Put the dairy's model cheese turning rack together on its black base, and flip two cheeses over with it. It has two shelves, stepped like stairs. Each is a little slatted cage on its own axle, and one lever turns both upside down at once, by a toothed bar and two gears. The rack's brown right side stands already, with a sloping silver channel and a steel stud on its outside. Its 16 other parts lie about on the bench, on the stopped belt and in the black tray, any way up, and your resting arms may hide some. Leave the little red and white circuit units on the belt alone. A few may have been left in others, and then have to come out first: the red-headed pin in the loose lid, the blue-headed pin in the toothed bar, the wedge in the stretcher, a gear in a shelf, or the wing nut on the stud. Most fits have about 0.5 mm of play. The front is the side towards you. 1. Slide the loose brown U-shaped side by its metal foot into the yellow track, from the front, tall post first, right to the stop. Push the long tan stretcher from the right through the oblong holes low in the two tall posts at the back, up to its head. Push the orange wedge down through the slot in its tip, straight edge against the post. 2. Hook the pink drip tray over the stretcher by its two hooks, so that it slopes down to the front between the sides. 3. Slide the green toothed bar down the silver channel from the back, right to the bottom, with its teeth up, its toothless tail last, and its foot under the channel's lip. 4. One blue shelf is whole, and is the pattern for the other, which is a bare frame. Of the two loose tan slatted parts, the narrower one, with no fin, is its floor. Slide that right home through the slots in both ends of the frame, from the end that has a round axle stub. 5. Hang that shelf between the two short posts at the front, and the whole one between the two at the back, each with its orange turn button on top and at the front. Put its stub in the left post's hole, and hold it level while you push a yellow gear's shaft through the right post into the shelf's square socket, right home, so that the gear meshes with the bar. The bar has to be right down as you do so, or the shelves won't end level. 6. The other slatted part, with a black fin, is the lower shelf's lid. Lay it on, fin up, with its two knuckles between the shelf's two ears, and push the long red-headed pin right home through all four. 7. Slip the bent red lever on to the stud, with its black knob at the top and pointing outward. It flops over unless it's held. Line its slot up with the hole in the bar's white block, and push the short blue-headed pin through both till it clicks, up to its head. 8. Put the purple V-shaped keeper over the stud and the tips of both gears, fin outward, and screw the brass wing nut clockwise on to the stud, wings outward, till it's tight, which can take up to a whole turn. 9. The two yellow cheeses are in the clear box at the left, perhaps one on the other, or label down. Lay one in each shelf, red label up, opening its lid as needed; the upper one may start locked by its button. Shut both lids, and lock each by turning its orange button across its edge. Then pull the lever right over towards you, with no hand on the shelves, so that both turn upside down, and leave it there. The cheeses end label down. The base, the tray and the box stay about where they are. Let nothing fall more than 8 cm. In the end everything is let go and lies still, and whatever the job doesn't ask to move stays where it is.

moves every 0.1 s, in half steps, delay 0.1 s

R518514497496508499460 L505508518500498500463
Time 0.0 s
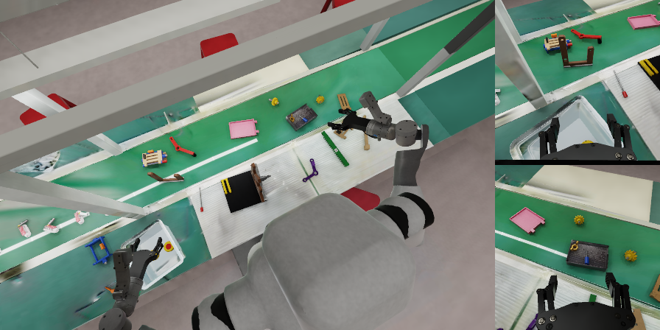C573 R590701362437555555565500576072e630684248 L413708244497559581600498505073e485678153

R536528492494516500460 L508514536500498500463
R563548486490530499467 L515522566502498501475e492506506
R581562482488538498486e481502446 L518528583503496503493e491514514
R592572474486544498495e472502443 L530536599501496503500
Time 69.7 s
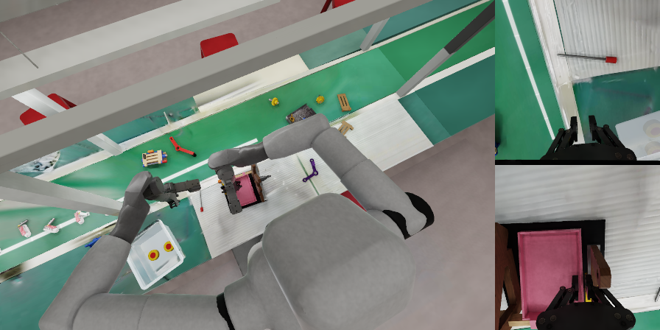C573 R485744290507598483406501467011e550643316 L428732282505600502532500405018e414630210

R509448519506482506522
R525452529512464510514
R533458535515450511500
R533458556515446511500
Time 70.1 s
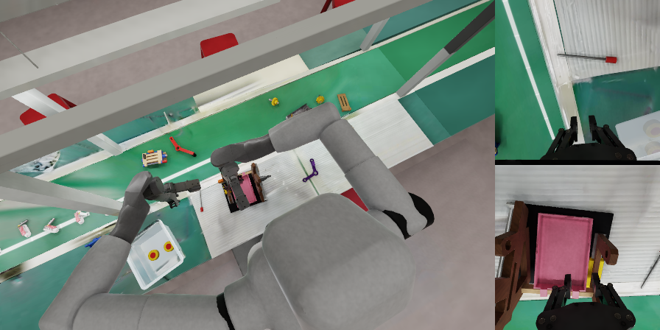C573 R488734295504599490414498450031e555635320 L428732282505600502532500405018e414630210

R527454574517446512500
R523460601516462509500
R521468614513474506500
R546482615508494507500
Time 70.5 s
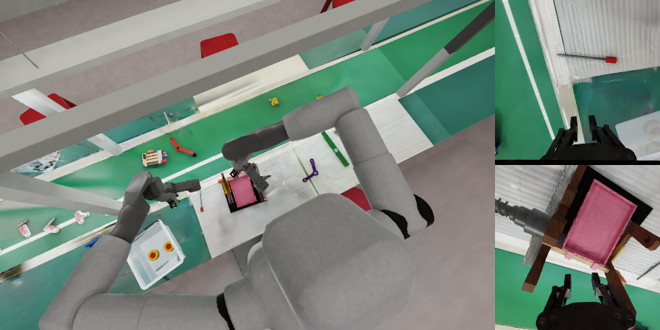C573 R493727311497600502436500423031e565626324 L428732282505600502532500405018e414630210

R570492604504506508500
R597504585503510505500e614514519
R607510567503512505500e618520510
R613520548501512504500
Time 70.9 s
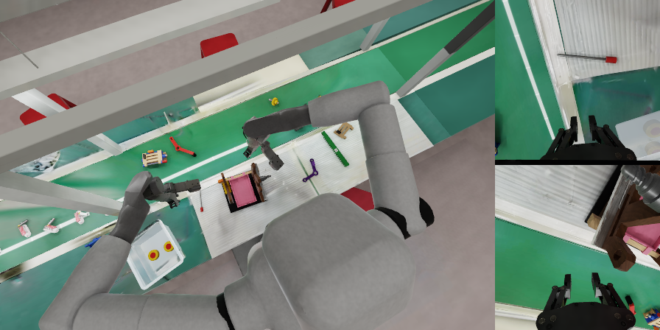C573 R508726332492599507434500425031e584624327 L428732282505600502532500405018e414630210

R615520542501510503500
R620522540501510503500
R620522538501512503500e614522471
R621524534501512503500e611526461
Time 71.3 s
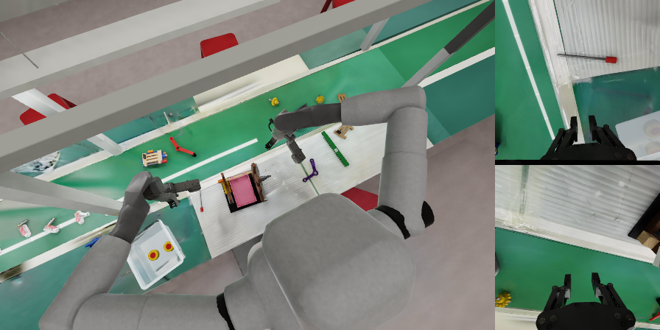C573 R531729343490599510428500430031e606626325 L428732282505600502532500405018e414630210

R618524533501512504500
R619524533503514503500
R621524534503514503500
R620524531503514503500
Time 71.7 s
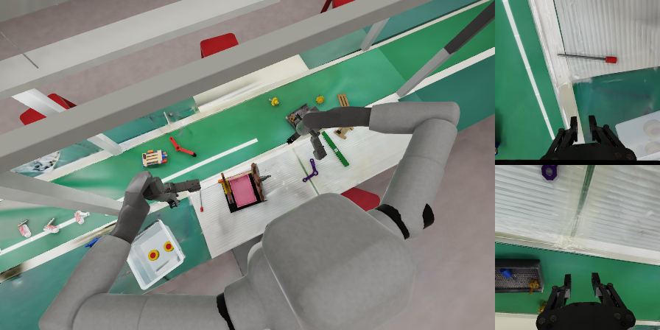C573 R555734351488598514423499436031e627629316 L428732282505600502532500405018e414630210

R623522535504516501500
R623522537506516502500e562510444
R620522538505514504500e553510445
R606522529503514503500
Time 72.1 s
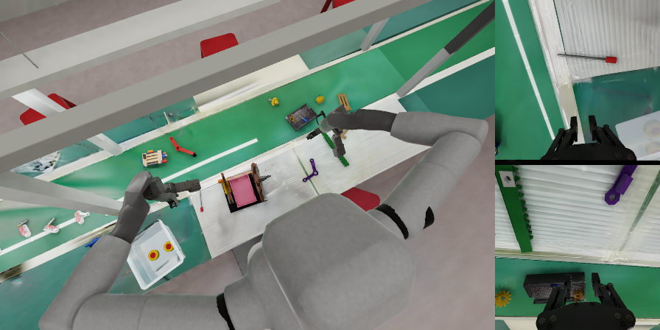C573 R579738358487597519418500443031e639629306 L428732282505600502532500405018e414630210

R593518525506512502500
R564510518504508501500
R551510512502508501500
R524504510
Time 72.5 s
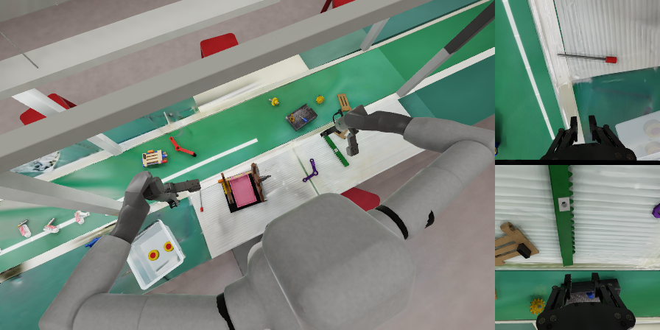C573 R595741363486597522414500449031e645629300 L428732282505600502532500405018e414630210

R512502502
hold
hold
R503510503
R506520506
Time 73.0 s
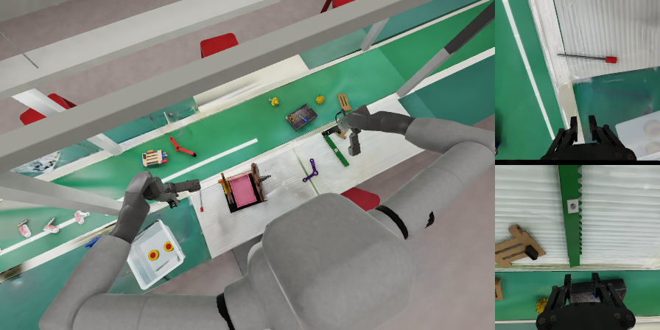C573 R597742364486596523413500450031e645629299 L428732282505600502532500405018e414630210

R508532507
R510540509
R506542508
R502540507
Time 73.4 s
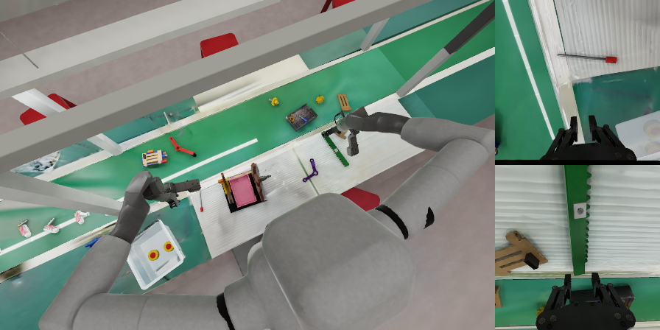C573 R599748366486596523413500450031e643631302 L428732282505600502532500405018e414630210

R499526504
R499514502
R499506502500500500469
R500504500500500500469
